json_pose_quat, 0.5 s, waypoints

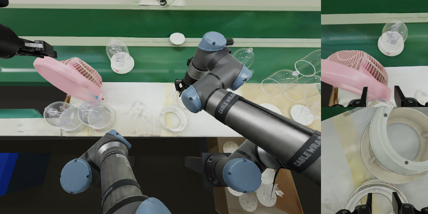R 361 -123 133, -16 14 -98, -30 -95 -9, 32. L 376 361 413, 48 -2 -88, -2 -100 1, 40. Camera 77 2 758, 33 -1 -94, 0 -100 1
{"right": {"position": [0.361, -0.123, 0.133], "rotation": [0.059, -0.984, 0.146, 0.089], "gripper": 0.032}, "left": {"position": [0.376, 0.361, 0.413], "rotation": [0.009, 0.969, -0.009, 0.245], "gripper": 0.040}}

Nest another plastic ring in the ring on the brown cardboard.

{"right": {"position": [0.278, -0.004, 0.147], "rotation": [0.023, -0.993, -0.006, 0.115], "gripper": 0.031}}
